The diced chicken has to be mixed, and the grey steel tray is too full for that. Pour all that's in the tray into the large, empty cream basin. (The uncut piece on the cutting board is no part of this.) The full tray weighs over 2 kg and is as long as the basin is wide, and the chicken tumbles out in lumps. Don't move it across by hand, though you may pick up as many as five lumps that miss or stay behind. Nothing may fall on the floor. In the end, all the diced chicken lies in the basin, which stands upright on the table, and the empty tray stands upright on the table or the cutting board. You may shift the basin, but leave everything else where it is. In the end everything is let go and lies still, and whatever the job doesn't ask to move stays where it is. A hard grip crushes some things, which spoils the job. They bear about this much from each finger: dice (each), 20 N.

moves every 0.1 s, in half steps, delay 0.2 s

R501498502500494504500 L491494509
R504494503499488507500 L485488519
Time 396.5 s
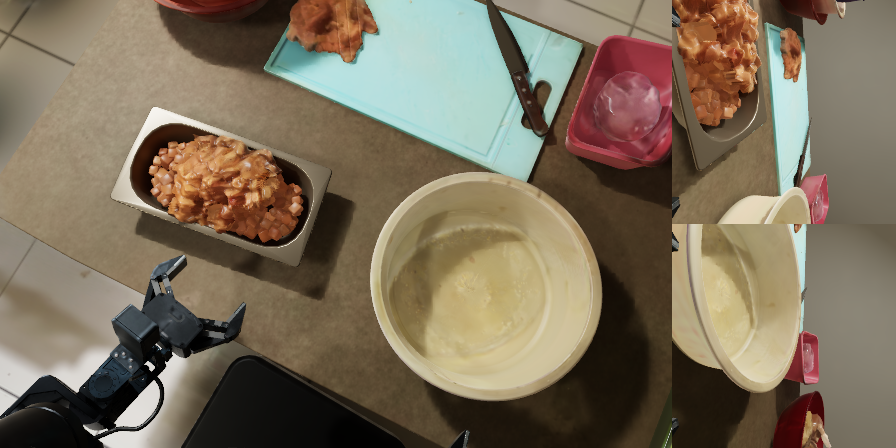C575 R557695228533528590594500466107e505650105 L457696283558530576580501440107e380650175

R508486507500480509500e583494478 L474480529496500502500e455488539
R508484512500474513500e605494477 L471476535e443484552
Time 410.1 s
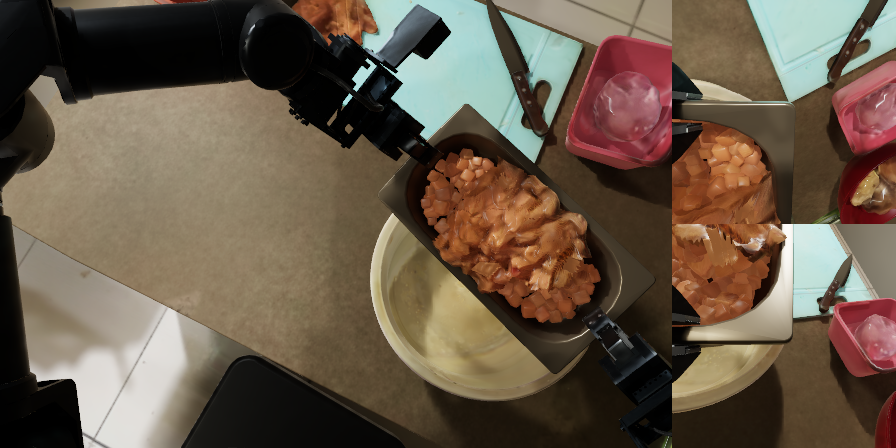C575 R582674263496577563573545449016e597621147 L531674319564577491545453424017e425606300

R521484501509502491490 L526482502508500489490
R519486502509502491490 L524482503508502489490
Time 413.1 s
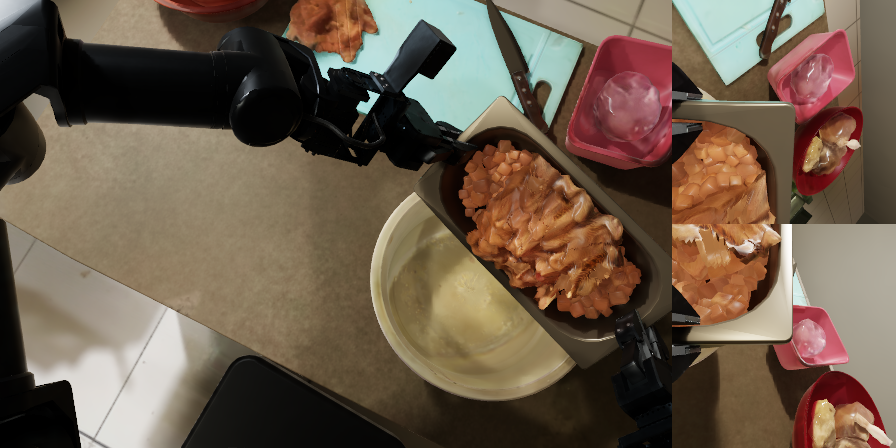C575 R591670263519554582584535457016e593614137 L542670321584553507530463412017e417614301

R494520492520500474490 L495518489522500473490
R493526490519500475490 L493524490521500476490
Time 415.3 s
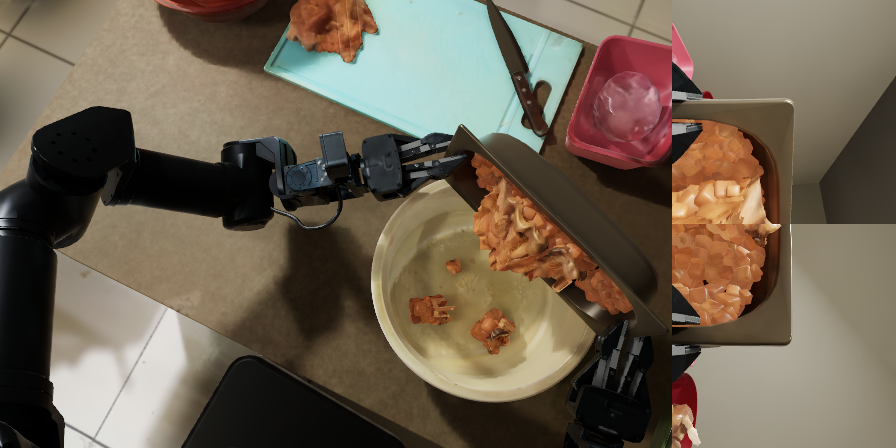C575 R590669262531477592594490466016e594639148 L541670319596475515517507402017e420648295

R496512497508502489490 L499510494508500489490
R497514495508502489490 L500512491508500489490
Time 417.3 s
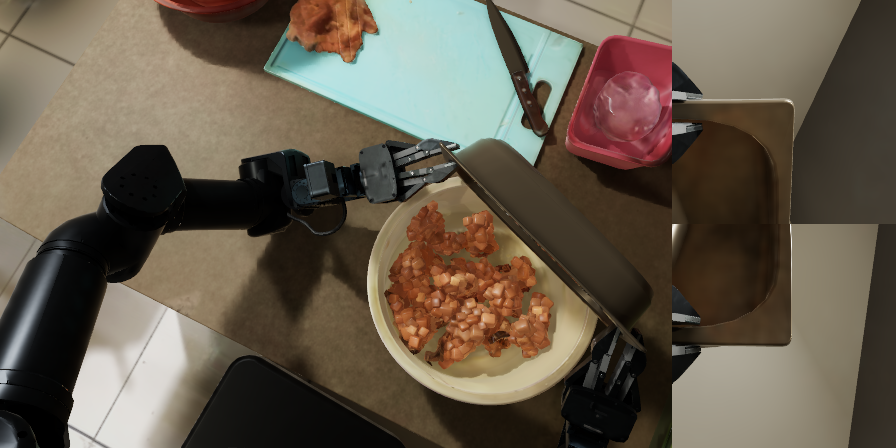C575 R588669260524455586590478462016e592649152 L539670318588453510521519404017e432661288

R501498502493498504490 L499498498496498505490
R502492504488498508490 L499498498488498508490
R498480505481496512490 L491492496481498512490
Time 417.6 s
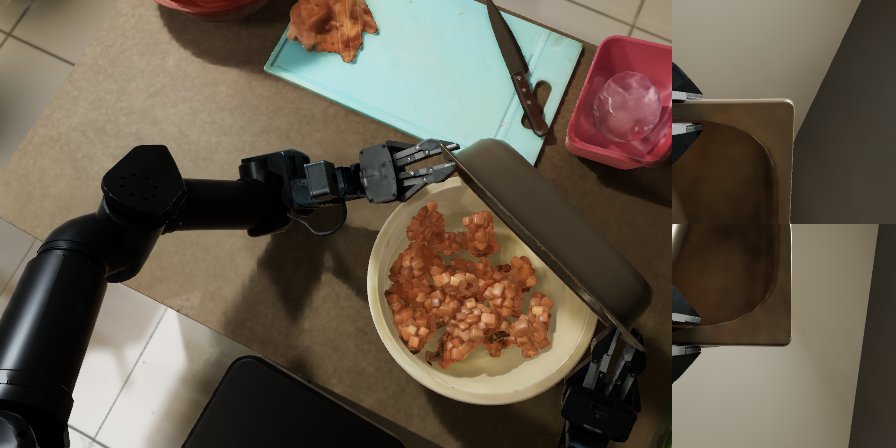C575 R589670261525457587590478463016e592648151 L540671318589455512522518404017e431660288

R496476509477494516490 L487492496477496516490
R488470511473492518490 L478488496473496518490
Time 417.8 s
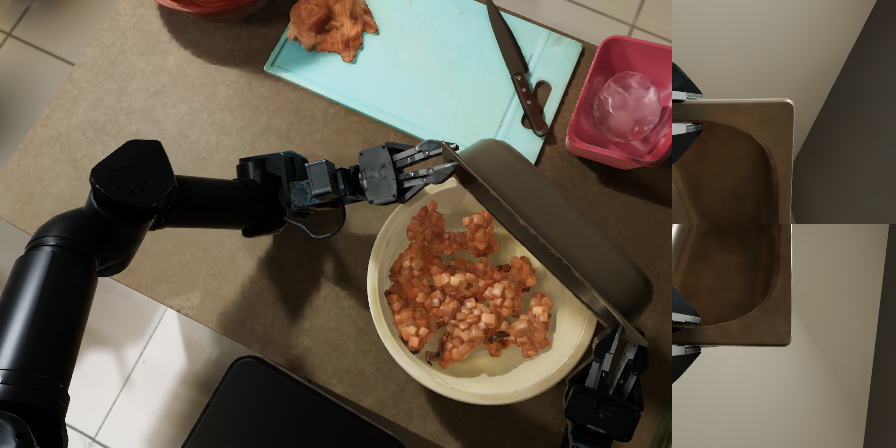C575 R589669262527464590592480465017e593644149 L539671318590460515522513403017e426657290

R482468514472492521490 L470486498472496519490
R471466517472492521490 L457484500470496520490
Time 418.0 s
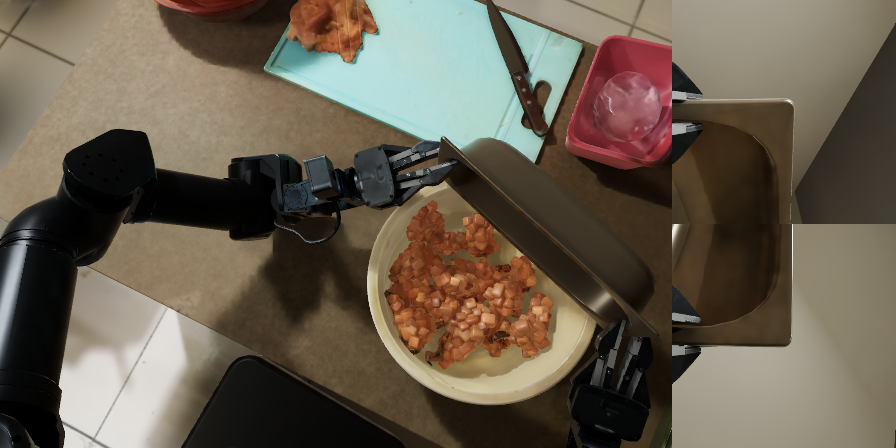C575 R589667263527476593594484469017e594638146 L537672318593469521523505403017e419652293

R462466522472490519490 L450482503470494520490
R451464527473490518490 L440480506471494517490
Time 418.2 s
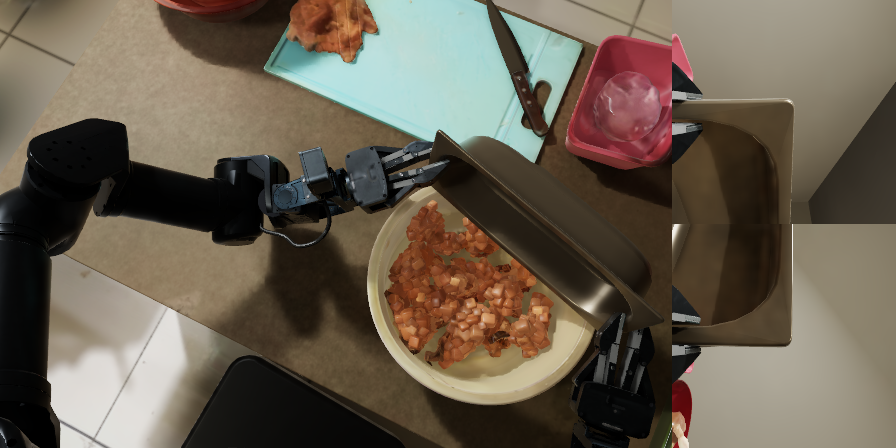C575 R586666265526489596595488472017e595632144 L533672318595480525525496403017e411646294

R445466528475492517490 L433480510472494516490
R439468529478492518490 L429480511477494516490
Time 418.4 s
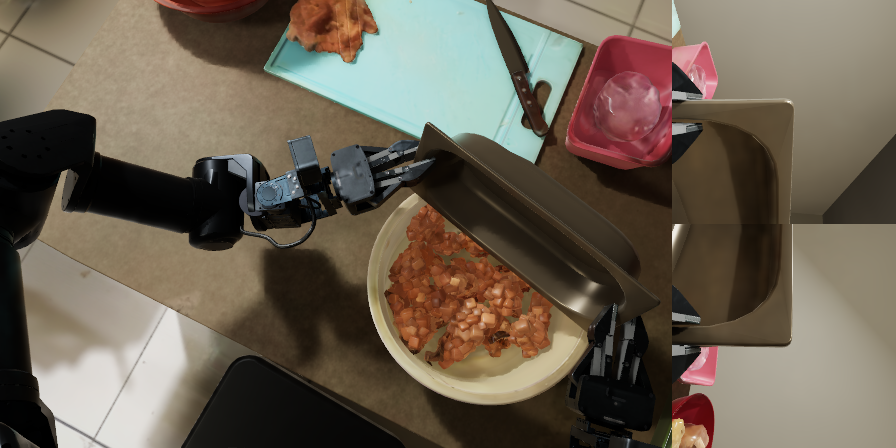C575 R582664267524502597597493476017e595627143 L527672319595490529528487405017e403641294

R439470531481492516490 L429478511479494515490
R438472532484492513490 L429480514480494513490
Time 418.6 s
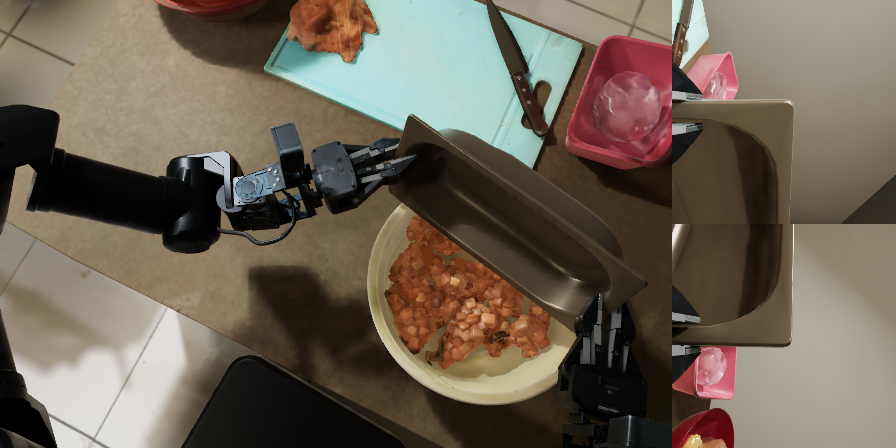C575 R577663270522514597598498478017e596626143 L520671319595500532531480407017e395636292

R436474533484494513490 L430482516481494512490
R435476531484494513490 L429484519483494511490
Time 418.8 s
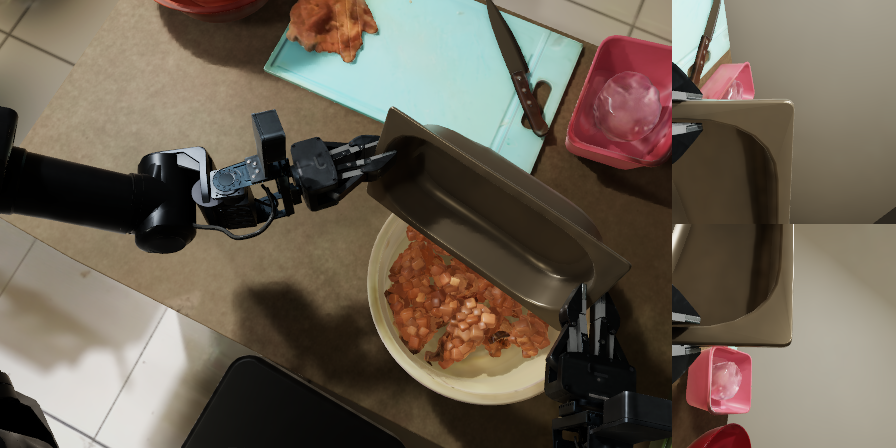C575 R571662273519523596598501480017e596627145 L513671320594508533534474410017e387631289

R433476532487494514490 L429484519483494511490
R433478532489494513490 L429486519483494511490
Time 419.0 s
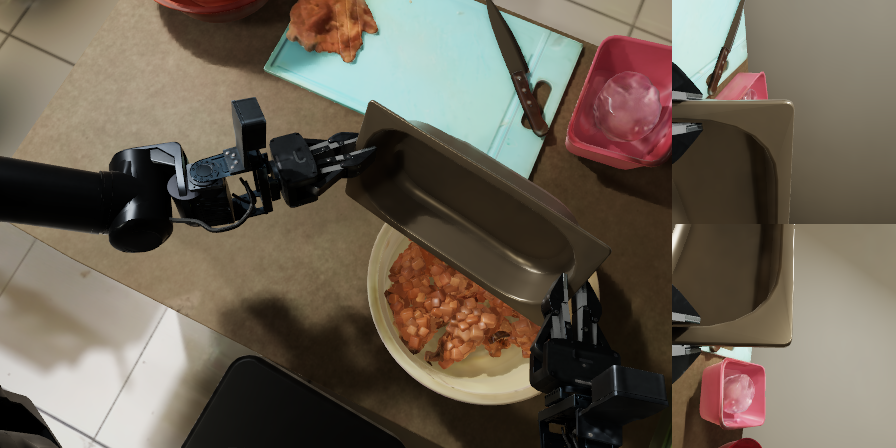C575 R566661275517531594598505481017e597629150 L506671321593515533537469412017e380628284

R432478535490494512490e501554572 L428484521485494510490
R432480535490494512490e497554578 L428486521485494510490
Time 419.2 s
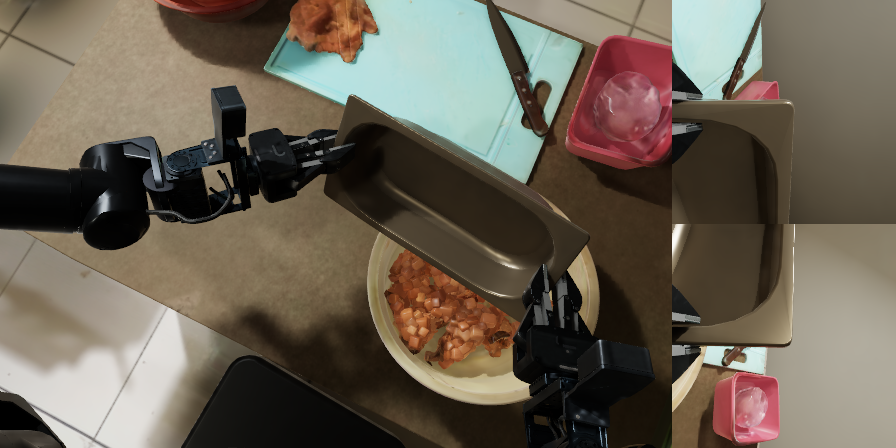C575 R559661278514538591598508482017e598633156 L499671322592522533539465415017e374625280

R431486533489494514490 L430488520487494509490
R433488532489494513490 L429492519487494509490
